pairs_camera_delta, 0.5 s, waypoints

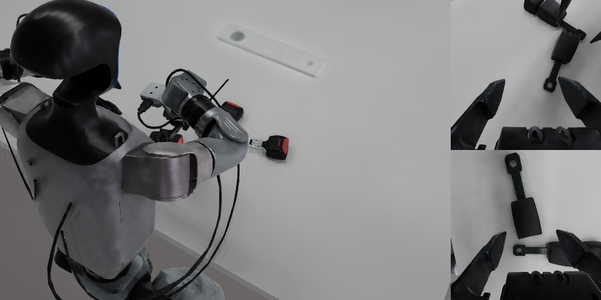R -116 -37 1192, -27 49 83, 49 -67 56, 82. L -249 -117 1235, 67 43 61, 11 75 -65, 82. Camera 954, -1 -63 -77

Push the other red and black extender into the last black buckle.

R: position x=+87 y=+6 z=-19 rotation rx=+10.7 ry=+14.6 rz=+26.5 grip=+1 | L: position x=+94 y=+56 z=-41 rotation rx=+0.5 ry=+12.7 rz=+12.7 grip=-1
